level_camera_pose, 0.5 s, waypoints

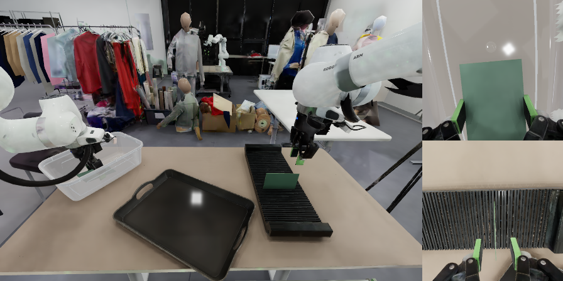R 300 365 529, -1 100 1, 2 1 -100, 40. L -464 520 613, 7 99 11, 84 0 -55, 80. Camera 533, 1 49 87, 100 -2 0
R575591382499600501502501400040 L384630403507599511584500445080

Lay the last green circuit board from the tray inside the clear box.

L384630403508599511584499445084
